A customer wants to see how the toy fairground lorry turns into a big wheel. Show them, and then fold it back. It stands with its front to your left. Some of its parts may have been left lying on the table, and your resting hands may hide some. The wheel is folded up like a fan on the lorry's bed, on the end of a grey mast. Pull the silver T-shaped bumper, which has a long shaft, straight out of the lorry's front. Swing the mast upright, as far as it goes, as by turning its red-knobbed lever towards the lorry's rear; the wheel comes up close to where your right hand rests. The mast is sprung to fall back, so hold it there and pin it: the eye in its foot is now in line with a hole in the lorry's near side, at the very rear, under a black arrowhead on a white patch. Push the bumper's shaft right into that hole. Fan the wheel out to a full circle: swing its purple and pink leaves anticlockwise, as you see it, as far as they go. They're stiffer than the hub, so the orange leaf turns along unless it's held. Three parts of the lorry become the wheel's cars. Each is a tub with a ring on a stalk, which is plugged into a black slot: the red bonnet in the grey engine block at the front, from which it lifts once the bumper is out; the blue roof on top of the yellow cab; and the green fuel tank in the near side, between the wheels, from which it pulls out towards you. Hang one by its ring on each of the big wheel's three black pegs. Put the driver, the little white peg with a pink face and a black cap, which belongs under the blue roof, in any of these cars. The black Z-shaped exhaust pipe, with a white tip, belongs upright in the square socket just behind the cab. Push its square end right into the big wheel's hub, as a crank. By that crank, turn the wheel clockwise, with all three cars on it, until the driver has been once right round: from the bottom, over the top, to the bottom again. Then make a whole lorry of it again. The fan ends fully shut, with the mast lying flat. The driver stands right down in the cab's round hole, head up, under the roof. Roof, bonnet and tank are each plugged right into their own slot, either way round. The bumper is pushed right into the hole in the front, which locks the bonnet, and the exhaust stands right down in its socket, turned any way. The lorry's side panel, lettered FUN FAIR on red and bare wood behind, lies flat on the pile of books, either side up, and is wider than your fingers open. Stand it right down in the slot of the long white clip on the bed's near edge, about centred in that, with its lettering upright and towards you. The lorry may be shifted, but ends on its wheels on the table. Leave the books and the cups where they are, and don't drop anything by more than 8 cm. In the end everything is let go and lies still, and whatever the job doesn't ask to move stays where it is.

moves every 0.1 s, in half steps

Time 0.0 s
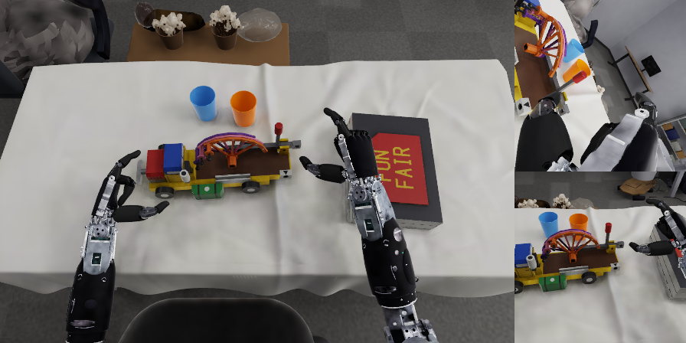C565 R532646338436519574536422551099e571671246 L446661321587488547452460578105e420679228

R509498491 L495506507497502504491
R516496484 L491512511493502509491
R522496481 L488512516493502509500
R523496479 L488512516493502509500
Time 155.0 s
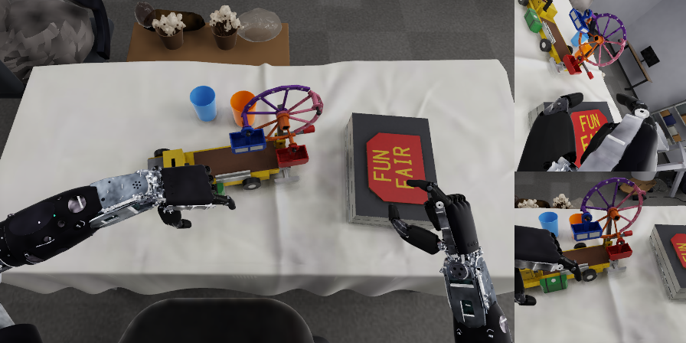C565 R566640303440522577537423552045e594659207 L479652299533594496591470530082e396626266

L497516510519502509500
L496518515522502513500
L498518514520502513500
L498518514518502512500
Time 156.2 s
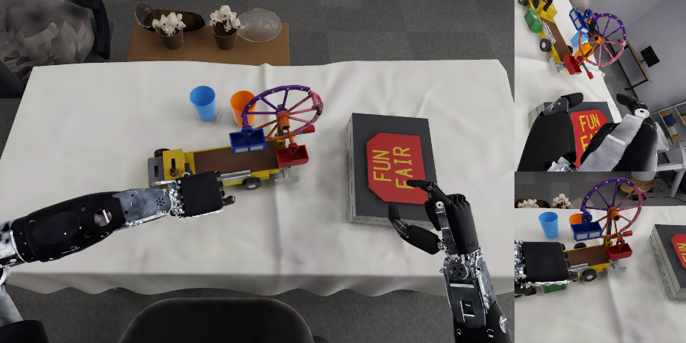C565 R566640303440522577537423552045e594659207 L477664309509595530597485518082e400626269

L500518512507500507500
L498520516509500509500
L498520516509500509500
L498518516509498509500
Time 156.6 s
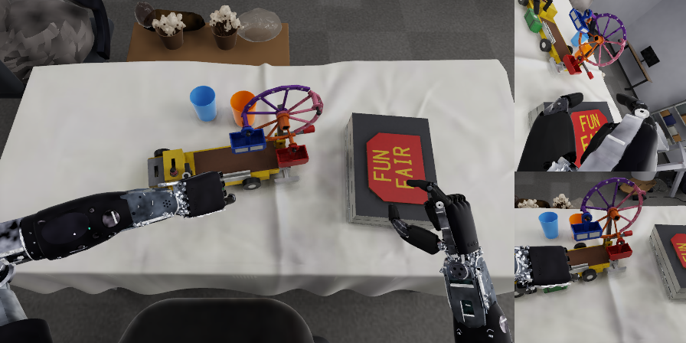C565 R566640303440522577537423552045e594659207 L476668312503593536598490517082e401626271

L498516514507498507500
L498516512507500507500
L499514510507500505500
L499512508505500505500
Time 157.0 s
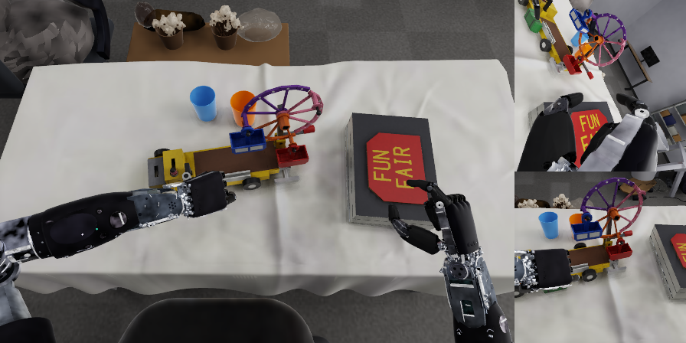C565 R566640303440522577537423552045e594659207 L476671314499591541598494517082e403627272

L499512508505500505500
L499510508
L499510508503498504500
L499508508
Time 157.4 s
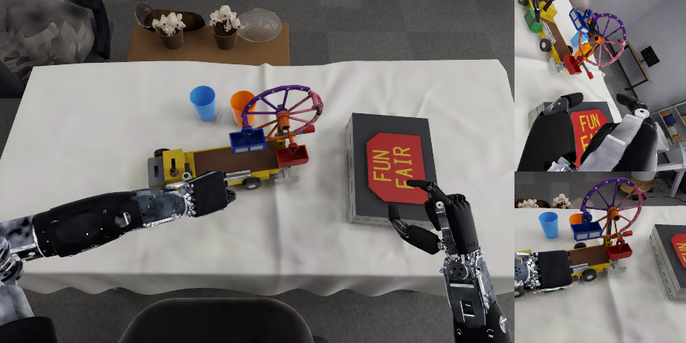C565 R566640303440522577537423552045e594659207 L475673316496590543598496517083e404628272

L501508506502500502500
L499508506504500503500
L499508506
L499508506503498504500
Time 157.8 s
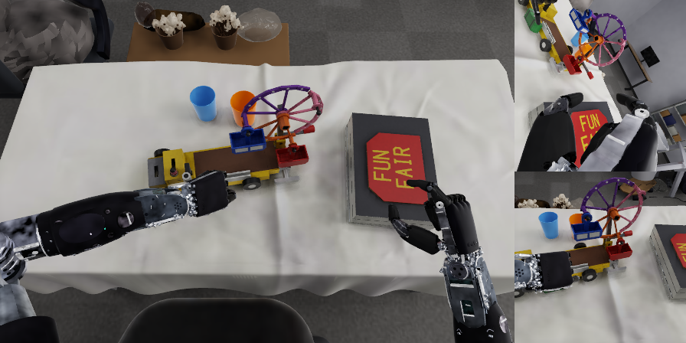C565 R566640303440522577537423552046e594659207 L475674317494589545598498518083e404628273

L499508506
L501508506502500502500
L499508506503500504500
L499508506503500504500
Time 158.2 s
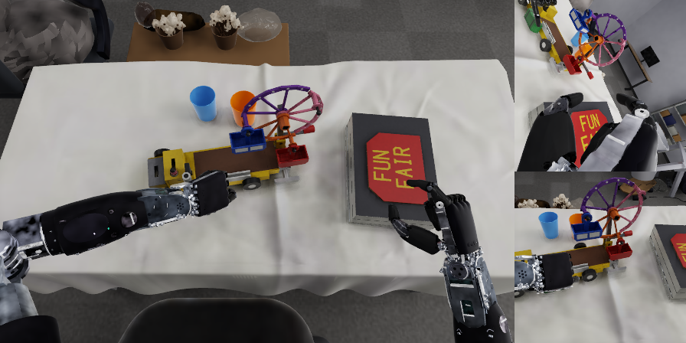C565 R566640303440522577537423552046e594659207 L475676318492588546598499518083e405629273

L499506506504498501500
L501506506
L500504502
hold
